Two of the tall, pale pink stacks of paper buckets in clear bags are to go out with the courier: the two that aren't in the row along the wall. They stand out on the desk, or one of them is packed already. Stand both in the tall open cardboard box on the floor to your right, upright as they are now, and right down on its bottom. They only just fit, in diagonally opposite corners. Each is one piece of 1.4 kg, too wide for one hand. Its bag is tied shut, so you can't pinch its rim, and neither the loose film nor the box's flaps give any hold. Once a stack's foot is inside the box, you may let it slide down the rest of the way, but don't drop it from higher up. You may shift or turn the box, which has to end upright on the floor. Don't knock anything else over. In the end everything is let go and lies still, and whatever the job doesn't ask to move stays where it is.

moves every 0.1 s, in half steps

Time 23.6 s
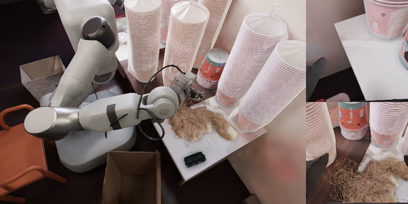C556 R548651375552558563577500436101e421628314 L474694586581559507509499400101e341643525

R488510492498504504460
R477522483498508505460
R455542469495514511465e435448519
R439556460493518515484e419426525
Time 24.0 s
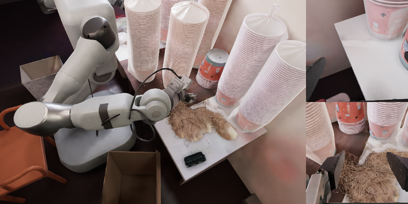C556 R542657370554561558572502430059e412623317 L474694586581559507509499400101e341643525

R416576447489522519495
R407584443490526522500
R403588443489528524500e413422557
R404590446489530526500e430406554
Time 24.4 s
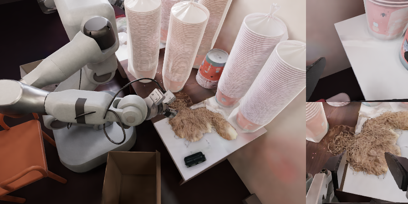C556 R525673358554573542556506417056e394611328 L474694586581559507509499400101e341643525

R401594447490530528500
R403594448490530526500
R407598447490530526500e469444539
R408598450491530525500e482442525
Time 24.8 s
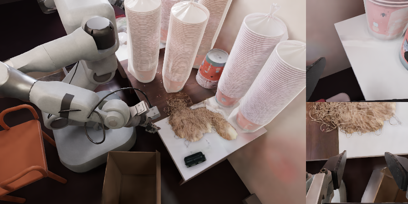C556 R507692346548585524536507407056e385600336 L474694586581559507509499400101e341643525

R408602452490530526500
R410604451490532526500
R418608454491530525500e505494494
R422610454491530525500e515498481
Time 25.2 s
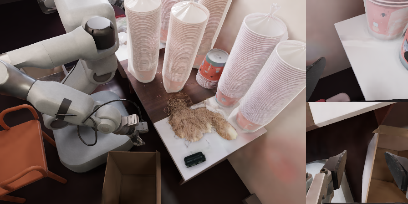C556 R491713336536593508513503401056e384597338 L474694586581559507509499400101e341643525

R429598464492526523500
R442582472494522517500
R466556483498514510500e520504476
R475540487499510508500e531482466
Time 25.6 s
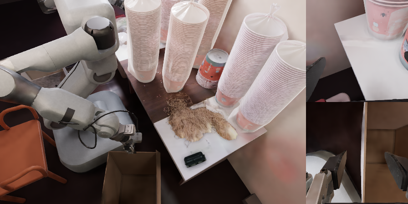C556 R481727330527596500499500400056e386600335 L474694586581559507509499400101e341643525

R484520493498502505500
R490508498
hold
hold
hold
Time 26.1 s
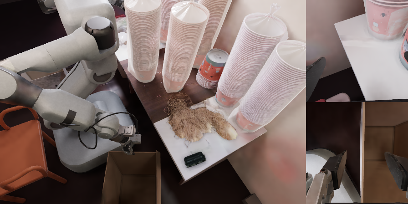C556 R480728330525597499499499400056e389598332 L474694586581559507509499400101e341643525

R498512499500500500486
R497524501500500500486
R498526504502500501489e529490469
R500526504502500501485e537486462
